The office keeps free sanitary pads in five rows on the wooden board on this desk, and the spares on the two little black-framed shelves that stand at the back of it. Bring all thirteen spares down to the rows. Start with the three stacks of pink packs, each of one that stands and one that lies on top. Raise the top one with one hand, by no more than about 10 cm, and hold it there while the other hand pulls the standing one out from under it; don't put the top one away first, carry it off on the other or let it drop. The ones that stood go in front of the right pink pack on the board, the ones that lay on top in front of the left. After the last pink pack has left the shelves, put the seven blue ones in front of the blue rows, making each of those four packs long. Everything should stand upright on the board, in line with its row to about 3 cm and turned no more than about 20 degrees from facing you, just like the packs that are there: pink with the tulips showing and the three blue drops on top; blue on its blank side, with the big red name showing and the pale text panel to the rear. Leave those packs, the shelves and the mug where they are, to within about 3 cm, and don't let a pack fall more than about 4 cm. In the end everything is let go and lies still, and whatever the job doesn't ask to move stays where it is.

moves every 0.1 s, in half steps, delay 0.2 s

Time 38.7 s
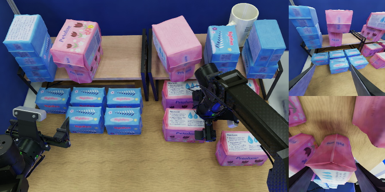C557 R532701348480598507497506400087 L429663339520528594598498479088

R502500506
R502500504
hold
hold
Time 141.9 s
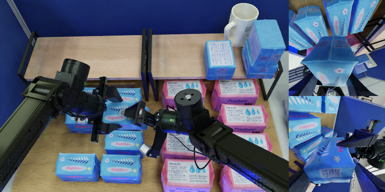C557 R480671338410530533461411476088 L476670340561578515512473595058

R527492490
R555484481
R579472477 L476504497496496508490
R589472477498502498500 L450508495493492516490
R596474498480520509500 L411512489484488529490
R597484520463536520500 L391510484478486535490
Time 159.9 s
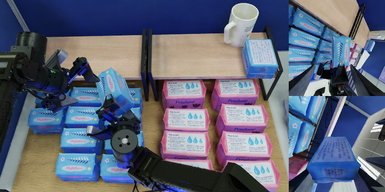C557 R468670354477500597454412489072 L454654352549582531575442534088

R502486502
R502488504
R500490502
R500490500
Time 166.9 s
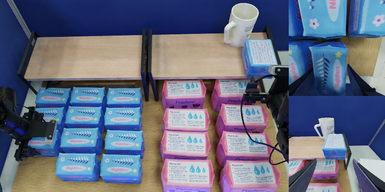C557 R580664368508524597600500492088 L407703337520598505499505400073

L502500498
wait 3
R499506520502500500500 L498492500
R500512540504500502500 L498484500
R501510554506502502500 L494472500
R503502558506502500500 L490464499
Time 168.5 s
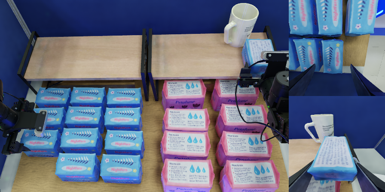C557 R580669385507524597600501492088 L405689337521598504499505400088

R502494502502500500460 L586406497543534482500
R502494500502502500460 L602404496549540477500
R502472494502502500460 L612412502551544473500
R501452488502500500460 L615420509549548473500
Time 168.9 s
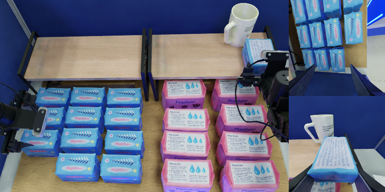C557 R580669385507523597600501492072 L417673335531593520486525404088

R500452468504500500460 L599440512539542478500
R499462454 L581452511533534482500
R493484446502500500490 L543472510519518489500
R485490449502498502490 L516486507510508495500
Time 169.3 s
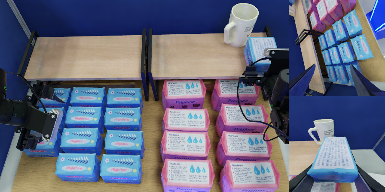C557 R580664381507523597600501492072 L437660335552579531468552421088

R456492468501490510490 L502496506506502500500
R431494488501482516490 L500496506
R392494502497474524490 L500496506
R368492508496468528490 L500494504
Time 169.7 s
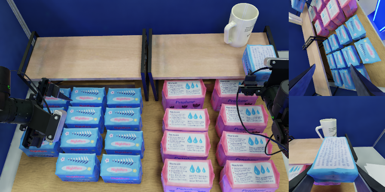C557 R575664374503524597600505496072 L441658335557576532466557425088

R350480507496464532490 L500494504
R350476503496464532490 L500496502
R351466492496464532490
R355460486496464532490
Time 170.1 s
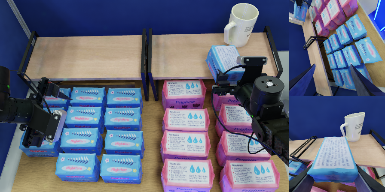C557 R549662375478526594596523516072 L441658336557575533465558426088

R354458476494464532490
R356460470494464530490
R355472460490464529490
R357480456486464527490
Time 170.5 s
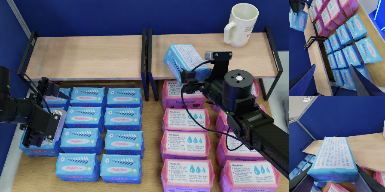C557 R521656372452523585583542536072 L441657336557575533465558427088

R359498448479466525490
R363508444477466521490
R366526440473466518490
R372538437471468514490
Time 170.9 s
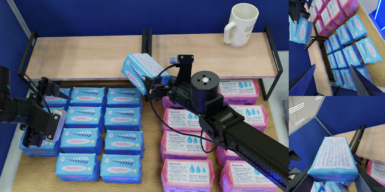C557 R493655363430521569565559547072 L441657336557575533465559427088

R380548433469470512490
R386550430469470510490
R406536439475476509490
R425522448480480509490
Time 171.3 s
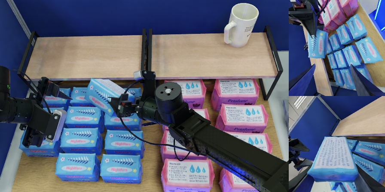C557 R468665351416527548550574545072 L441657336557575533465559427088

R460502474490490507490
R485490491
R498486502
R500488502
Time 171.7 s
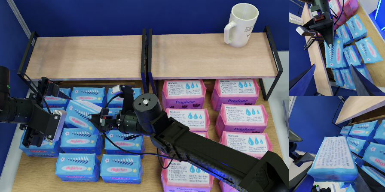C557 R455671342411530535543581540072 L441657336557575533465559427088

R498488502
R498490500
R498490500
R500494500
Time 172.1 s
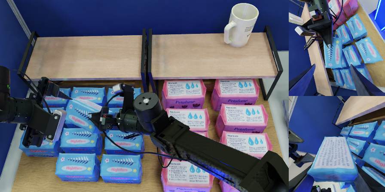C557 R456670343411529535543581540072 L441657336557575533465559427088

R500494500
R500496500
R500496500
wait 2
L515514509
L529528520498500500500
L533540524
L525546523496496502500
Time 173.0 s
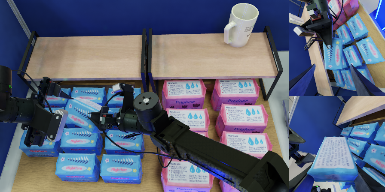C557 R455670343411529535542581541072 L443658337558575533465559428088

L521546521496496504500
L521544521
L517538517
L511530513
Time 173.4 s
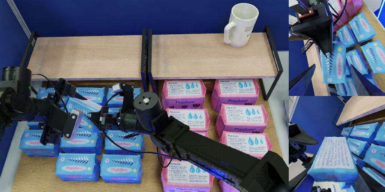C557 R455670343411529535542581541072 L449664340558575532465559427088

L505522510
L502520508
L500514506498496502460
L496512504498496502460
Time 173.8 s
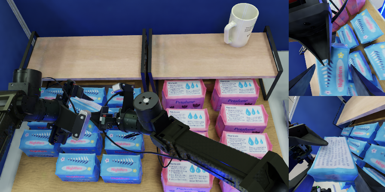C557 R455670343411529535542581541072 L452669342558575532465559427088

L496510502498498502460
R498502496 L496508502498498502460
R498502494 L496506502498498502460
R498502494 L498506502498498502460
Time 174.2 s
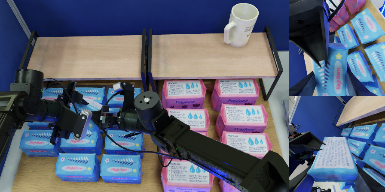C557 R456669344411528536542581541072 L452670342558575532465559427058

R498502494 L498506502498498502460
R498502496500498500518 L496506502
R498500496500498500518 L496506502
R498500496500498500514 L496504502
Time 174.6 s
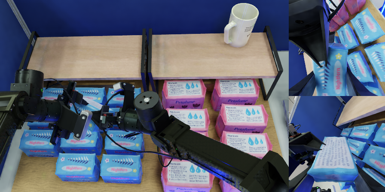C557 R456670344411528536542581541073 L452670342558575532465559427057

hold
hold
hold
hold
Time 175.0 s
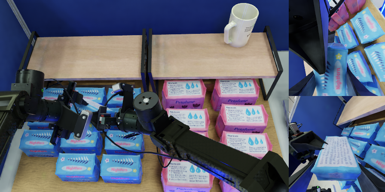C557 R455669343411528535542581541088 L452671342557576532465558426057

R525496491
R549490481
R575476478 L477500487492494504490
R591470475 L454502473484486509490
R581468479 L421504450473476514490
R563472486 L404500433465470516490
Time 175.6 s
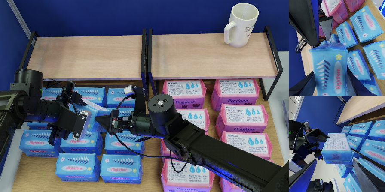C557 R463667339410529534541581541088 L451671342555577532465556425057

R536494494498504494500 L389502422459466518490
R514512501496504494500 L387504414455464521490
R506524506494504494500 L389506412455466521490
R504520506496504496500 L393508412457466518490
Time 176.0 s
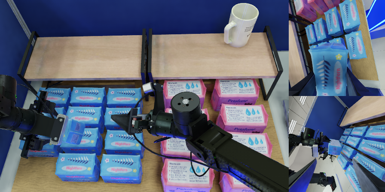C557 R475658334410526534539581543088 L429672331537590524479533408057

R504520508496504496500 L420524428465474514490
R504518508496504496500 L443538445473482510490
R504516508498504496500 L476568469484492503490
R502512506 L493590486492498500490
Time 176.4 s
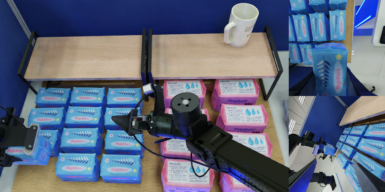C557 R476659334410527534540581543088 L409675319521597509498509400057

R502506504 L502588500
R502504502 L502578504
L504564502
L504552500
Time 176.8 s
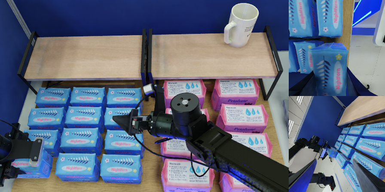C557 R476661335411528535542581541088 L407692316519598504500504400057

L504538500
L504530498
L506520496
L506514494
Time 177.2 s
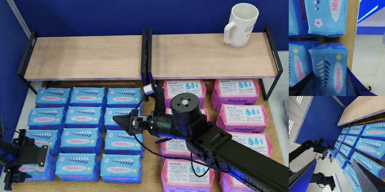C557 R476661335411528535542581541088 L406701316519598505500505400057

L506506494498500496517
L508504494498500496517
L508502494498500496513
L508500494
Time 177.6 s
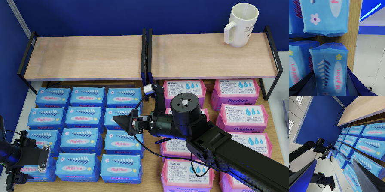C557 R476661335411528535542581541088 L406703317518598505500505400065

L508500494
L508500492
L508500494
L508500496
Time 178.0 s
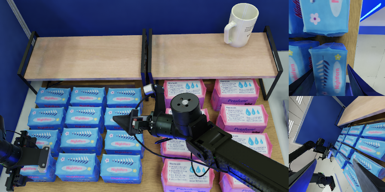C557 R476661335411528535542581541088 L406703317518598505500505400073

L504500498
L500484498
L496470496
L490448499
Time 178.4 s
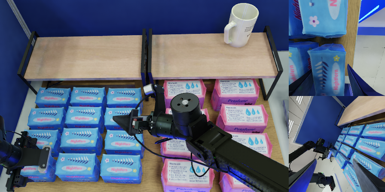C557 R476661335411528535542581541088 L407703316520598504500504400073

L486436497
L486432497
L488432495
L490442495498502500516
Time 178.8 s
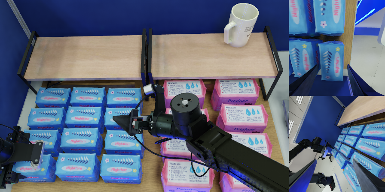C557 R476661335411528535542581541088 L405693316520598505501505400073

L492454492498502498516
L496478494498502498509
L500494496
hold
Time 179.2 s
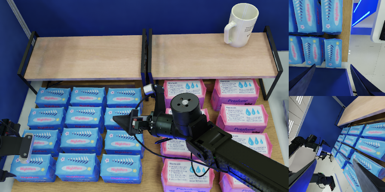C557 R476661335411528535542581541088 L403683316520598504500504400088

hold
hold
hold
hold
hold
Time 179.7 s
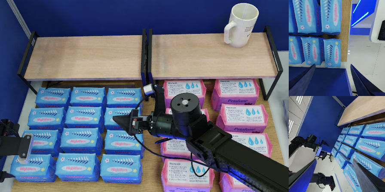C557 R476661335411528535542581541088 L403683315520598504500504400088

hold
hold
hold
hold
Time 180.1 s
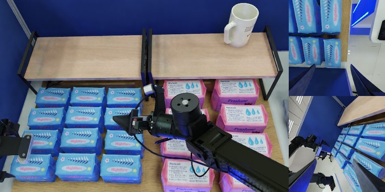C557 R476661335411528535542581541088 L403683315521598504500504400088

hold
hold
hold
hold
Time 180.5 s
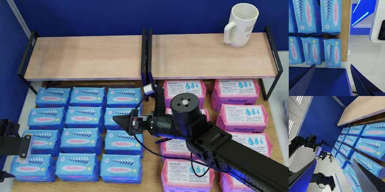C557 R476661335411528535542581541088 L403683315521598504500504400088

done
